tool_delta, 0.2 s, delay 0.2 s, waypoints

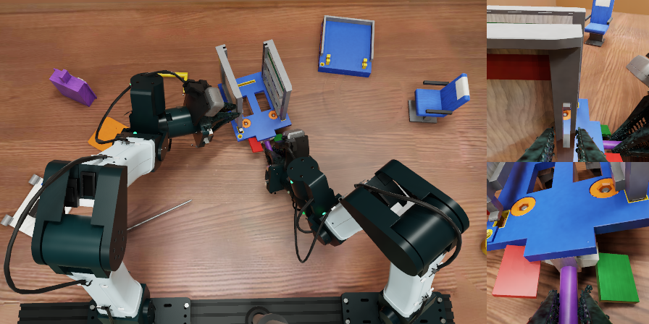R 65 871 322, -42 48 77, 91 26 33, 11. L -20 761 372, 91 26 32, 33 0 -94, 12. Camera 899, 0 95 33, 100 0 0

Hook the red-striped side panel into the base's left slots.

R500500499500500500489 L499500500500501501488
